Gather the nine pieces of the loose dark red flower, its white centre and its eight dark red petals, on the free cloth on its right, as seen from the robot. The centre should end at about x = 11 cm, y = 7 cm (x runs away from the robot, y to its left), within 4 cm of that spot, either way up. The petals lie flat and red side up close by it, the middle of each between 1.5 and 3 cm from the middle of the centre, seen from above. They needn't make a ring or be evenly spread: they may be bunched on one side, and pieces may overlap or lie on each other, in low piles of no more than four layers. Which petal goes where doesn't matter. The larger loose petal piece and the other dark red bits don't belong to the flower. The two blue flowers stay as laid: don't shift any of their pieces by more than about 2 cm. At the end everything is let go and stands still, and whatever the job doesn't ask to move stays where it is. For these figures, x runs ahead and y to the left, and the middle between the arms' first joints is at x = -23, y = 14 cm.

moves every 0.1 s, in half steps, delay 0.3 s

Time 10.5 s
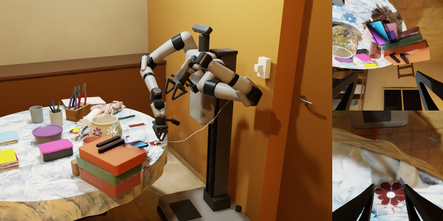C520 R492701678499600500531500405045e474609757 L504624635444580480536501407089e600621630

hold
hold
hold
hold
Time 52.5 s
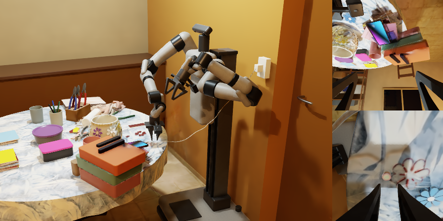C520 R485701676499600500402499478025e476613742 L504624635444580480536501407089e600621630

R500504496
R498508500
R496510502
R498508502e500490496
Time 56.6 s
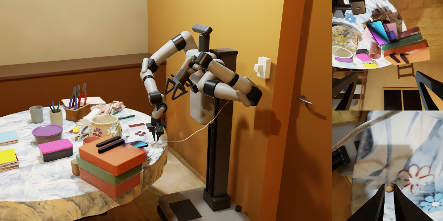C520 R487702675500600500402500478013e476610739 L504624635444580480536501407089e600621630

R500496496
R500498496
hold
hold
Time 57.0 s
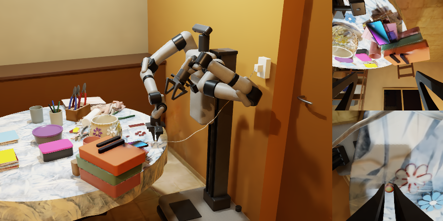C520 R486701675499600500402499478013e476609739 L504624635444580480536501407089e600621630

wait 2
R489496515
R481494530
R465496553
R456500568
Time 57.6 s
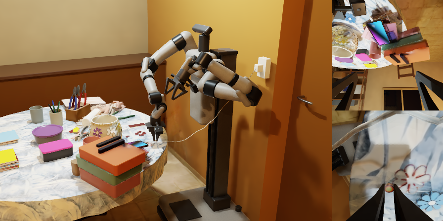C520 R486701674499600499402499478013e476609739 L504624635444580480536501407089e600621630

R465500555
R464500551
R467502555
R461504564
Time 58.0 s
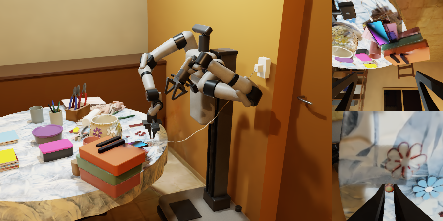C520 R480700683499600499402499478013e474604746 L504624635444580480536501407089e600621630

R456506568
R463504559
R467504555
R475504538
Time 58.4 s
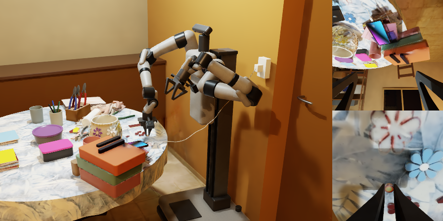C520 R473701693499600499403499478013e474599754 L504624635444580480536501407089e600621630

R483504530
R486504527
R485504529
R488504525
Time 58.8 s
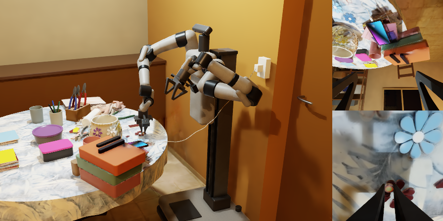C520 R467701701498600499402498478013e474595760 L504624635444580480536501407089e600621630

R491502517e501504516
R493502517e501504514
R495502514
R501504512
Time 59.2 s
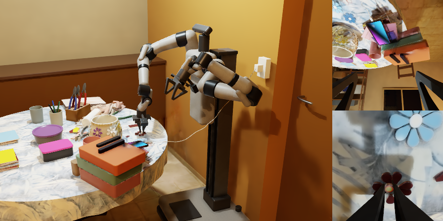C520 R464702705498600499403498478013e474594762 L504624635444580480536501407089e600621630

R501506508
R502510504
R502512504
R505512506
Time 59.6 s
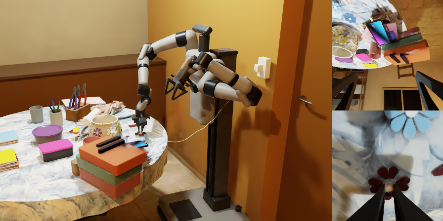C520 R463702707498600499403498478013e474594764 L504624635444580480536501407089e600621630

R505508506
R504506504
R505506506
R504506504
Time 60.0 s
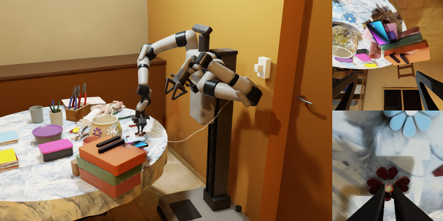C520 R463703707498600499402498478013e474594764 L504624635444580480536501407089e600621630

R504506504
R502502502
R500500502502500498514
hold
hold
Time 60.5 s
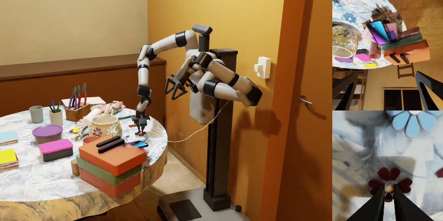C520 R463703708498600499402498478013e474595764 L504624635444580480536501407089e600621630

R500498498500500500495
R500498498500500500495
hold
hold
